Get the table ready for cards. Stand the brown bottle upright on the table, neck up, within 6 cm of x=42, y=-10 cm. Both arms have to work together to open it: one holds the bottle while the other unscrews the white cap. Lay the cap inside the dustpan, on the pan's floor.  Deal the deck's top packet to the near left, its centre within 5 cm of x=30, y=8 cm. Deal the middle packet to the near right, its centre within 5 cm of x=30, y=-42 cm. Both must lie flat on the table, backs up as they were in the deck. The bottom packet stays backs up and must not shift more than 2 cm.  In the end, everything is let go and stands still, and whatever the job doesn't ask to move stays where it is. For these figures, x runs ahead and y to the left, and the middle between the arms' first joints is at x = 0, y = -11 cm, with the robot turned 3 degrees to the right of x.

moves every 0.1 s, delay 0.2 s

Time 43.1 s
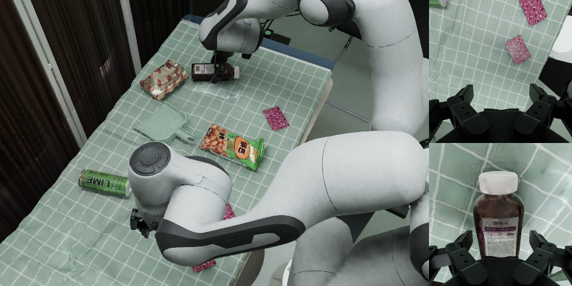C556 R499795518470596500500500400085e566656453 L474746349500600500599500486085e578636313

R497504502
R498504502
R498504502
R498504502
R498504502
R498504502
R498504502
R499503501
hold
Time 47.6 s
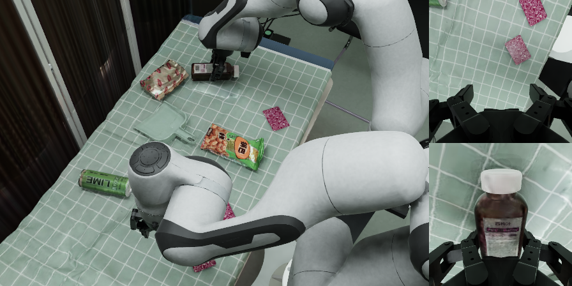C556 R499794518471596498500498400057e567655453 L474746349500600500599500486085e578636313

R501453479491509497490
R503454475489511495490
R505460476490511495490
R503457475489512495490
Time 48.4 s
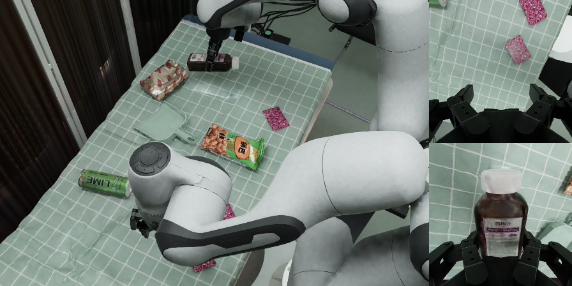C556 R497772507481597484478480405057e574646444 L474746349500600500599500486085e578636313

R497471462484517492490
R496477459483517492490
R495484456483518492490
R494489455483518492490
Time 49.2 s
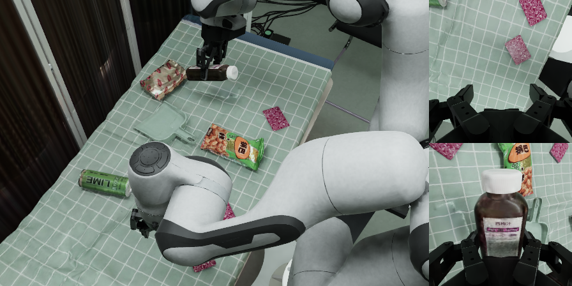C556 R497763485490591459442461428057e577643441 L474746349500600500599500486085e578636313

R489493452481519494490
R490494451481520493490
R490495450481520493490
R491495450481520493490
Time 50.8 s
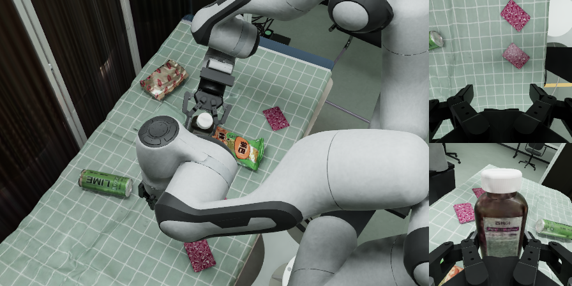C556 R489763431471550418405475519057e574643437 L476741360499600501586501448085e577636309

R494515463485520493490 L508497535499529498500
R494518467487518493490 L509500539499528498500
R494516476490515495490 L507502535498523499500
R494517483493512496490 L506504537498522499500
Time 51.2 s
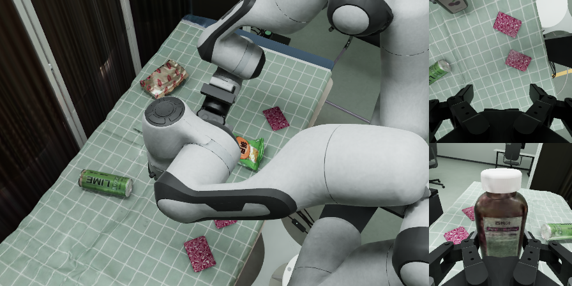C556 R488766418460537417409490540057e572644435 L478739370499600501568502427085e574635308

R494517487495511497490 L505505540498522500500
R493517490496509498490 L504505541499521500500
R494519493498507499490 L504506544499522500500
R495520496499506500490 L504507545500522500500
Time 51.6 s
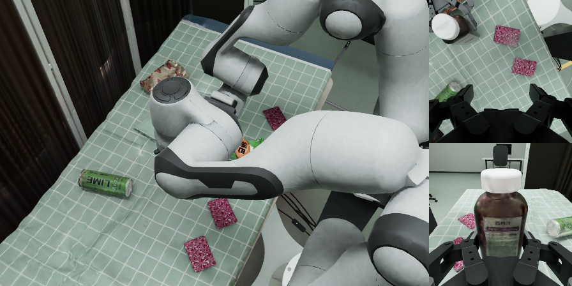C556 R487771411453532418413499549057e568647435 L482739381501600500552500415085e568633310

R494519498500505501490 L503507544500522501500
R493517500501504502490 L503507543500521501500
R492514501502503504490 L503507540499520501500
R491511501502502505490 L502506536499518500500
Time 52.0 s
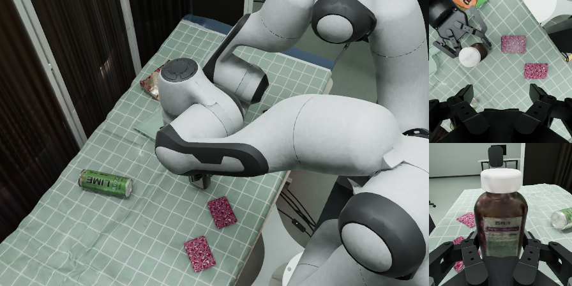C556 R488777410452531418415505552057e565650436 L485741394501600500535500406085e561632314

R490508501503502505490 L500505531500516500500
R490505501502502505490 L499506525500513500500
R491503501502503505490 L498506520500512501500
R491502501502503505490 L498505516500510501500
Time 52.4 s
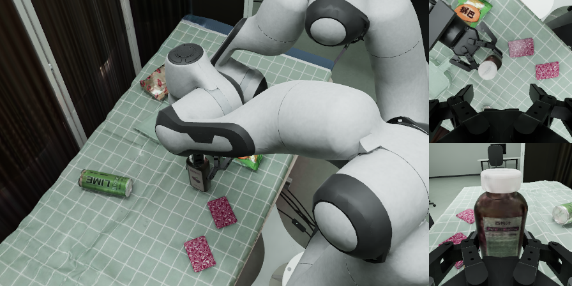C556 R488780410452532418415505552057e562652437 L487742404501600500521499402085e555632319

R492501501502503505490 L498504514500509501500
R492501501502502505490 L498503512500508501500
R492501501502502505490 L497503511500508501500
R492501501502502505490 L497504510500507502500
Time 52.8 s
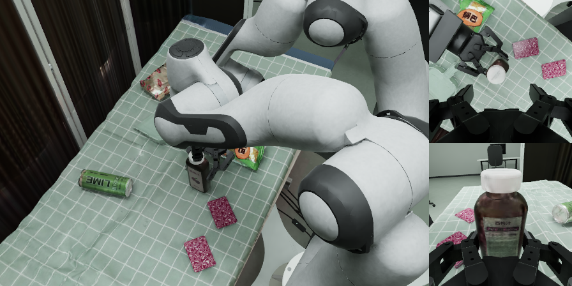C556 R488781410452532418415505552057e562652437 L488744409502600499515499401085e551632321

R492501501502502505490 L498506509501507502500
R493500501502502505490 L498505506501506501500
R493500501502502505490 L498503503500505501500
R493500501502502505490 L497501501500504501500
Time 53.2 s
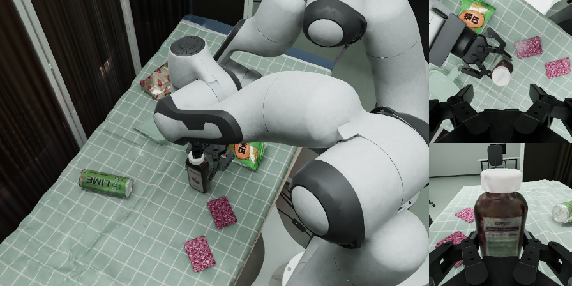C556 R488782410452532418415505552057e561653437 L488745412501600500511499401085e549632323

R493500501502503505490 L496500501500504501500
R493500501502503505490 L496500501500504502500
R494500501502502504490 L497500501500504502500
R495500501502502503490 L497500501500504501500
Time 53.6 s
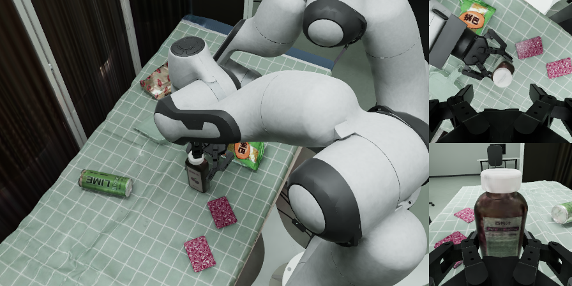C556 R487781410451531419415504552057e561653437 L488745412501600500510499401085e549632323

R496500502502502503490 L497500501501503501500
R496500502502502503490 L497500501501503501500
R496500502502502503490 L497500501501503501500
R496500502502502502490 L497500500500503501500
R496500502502502502490 L497500500500503501500
R496500502 L497500500500503501500
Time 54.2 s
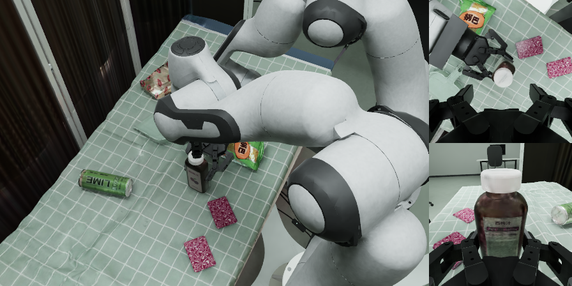C556 R487781409451531419415503553057e561653437 L488745412501600500510499401085e549632323

R497500502 L497500500500503501500
R497500503 L497500500500503501500
R497500503 L497500500
R497500503 L497500500
R497500503 L498500500
R497500503
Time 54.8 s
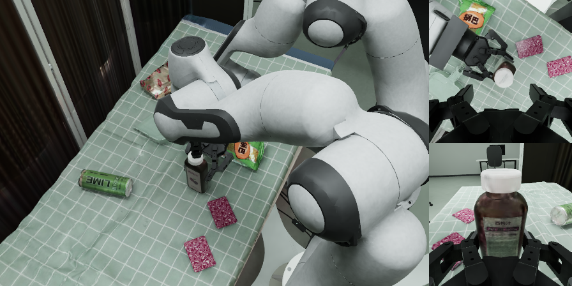C556 R487781409450531419415502553057e561653437 L488746412501600500509499400085e548632324

R498500503
R498500502
hold
hold
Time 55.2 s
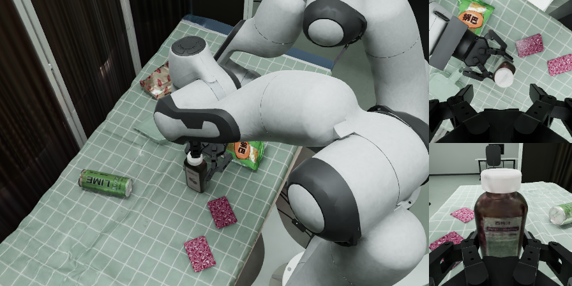C556 R486782410449532420416501554057e561653437 L488746413500600500507500400085e548632324

hold
hold
hold
hold
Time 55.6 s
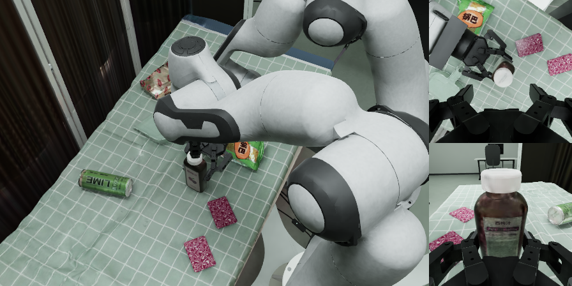C556 R486782410449532420416500554057e561653437 L488746412500600500507500400085e548632324

L500506499500500500483
L500512499500500500483
L501521497500500500486
L502526496500500500495
L503528494
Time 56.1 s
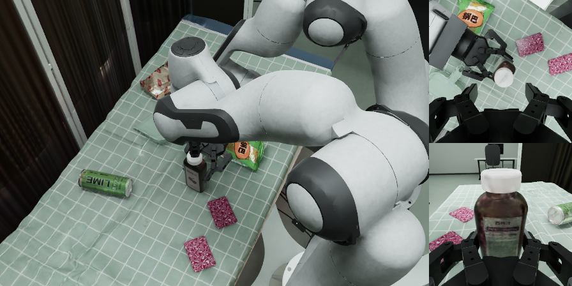C556 R486782410449532420416500554057e561653437 L487747413500600500507500400070e548632324

L503523494
L502519495
L502515496
L502513496
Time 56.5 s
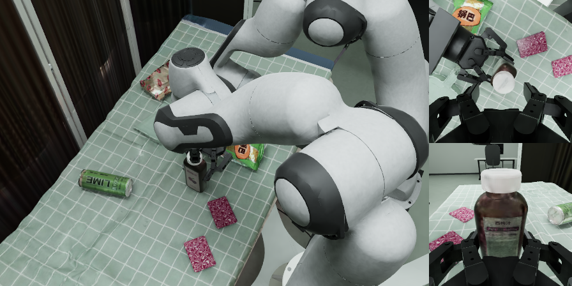C556 R486782410449532420416500554057e561653437 L488754412501600500506500400068e545632326

L502512496
L502511496
L502511496
L502512496
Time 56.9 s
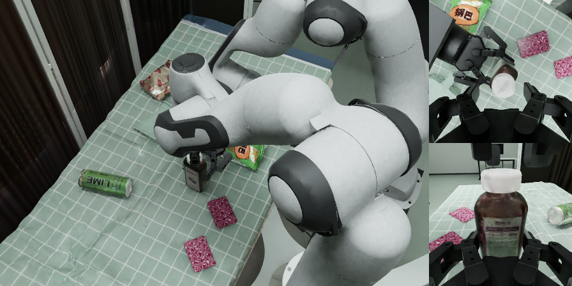C556 R486782410449532420416500554057e561653437 L487757412501600500505500400068e543633328

L502510496
L502507496500497501500
L502504496500497501500
L502503496500497501500
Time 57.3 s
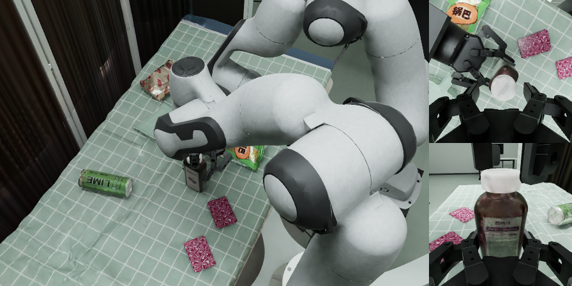C556 R486782410449532420416500554057e561653437 L487759412501600500504500400068e541633328

L503502496499497501500
L503502496499497501500
L503502496499497501500
L503502496499497500500
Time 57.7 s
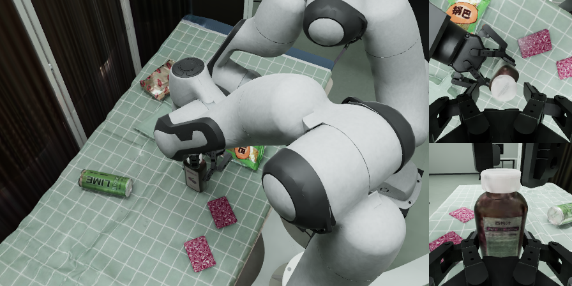C556 R486782410449532420416500554057e561653437 L487760412501600500504500400068e541633329

L502502496500497500500
L502502496
L502502496
L502501497
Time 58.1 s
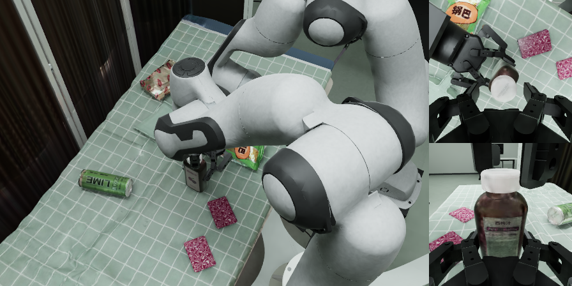C556 R486782410449532420416500554057e561653437 L487760412501600500505500400068e541633329

L502501497
L502501497
L502501497
L502501497
L502501498
L502500498
L502500498
L502499499
L502499499
L502499499
